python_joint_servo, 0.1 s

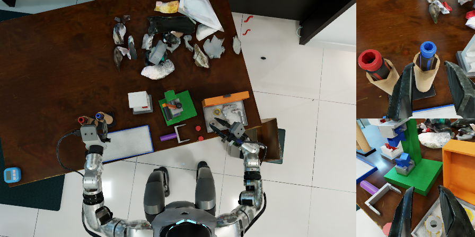R joints -22 -40 7 26 41 0 53, 349 -142 106, 65 75 -13, 73 -66 -18, 26. L joints -14 52 14 -7 -55 43 2, 368 292 164, 91 0 -41, 1 -100 1, 33. Camera 261 5 1189, 10 -1 -99, -5 -100 0
right.servo_j([-0.385, -0.702, 0.130, 0.446, 0.723, 0.004, 0.919])
right.gripper.move(0.026)
left.servo_j([-0.244, 0.902, 0.236, -0.122, -0.963, 0.756, 0.041])
left.gripper.move(0.033)

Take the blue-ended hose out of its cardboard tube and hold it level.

left.servo_j([-0.289, 0.893, 0.196, -0.074, -0.931, 0.737, 0.031])
left.gripper.move(0.034)
